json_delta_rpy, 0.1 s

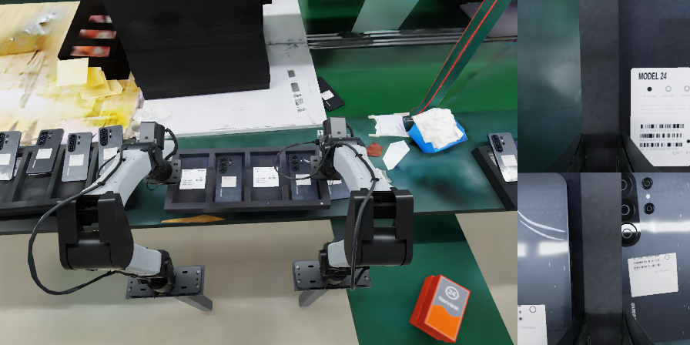R 281 -239 75, 28 -1 -96, -2 -100 0, 21. L 292 226 72, 27 -1 -96, -2 -100 0, 21. Camera -157 -39 880, 49 0 -87, -4 -100 -2

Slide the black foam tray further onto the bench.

{"right": {"position": {"x": -1.4, "y": 12.9, "z": -0.4}, "grip": 0.00}, "left": {"position": {"x": -3.0, "y": 12.9, "z": 0.5}, "rotation": {"roll": 0.1, "pitch": -0.1, "yaw": 0.3}, "grip": 0.00}}
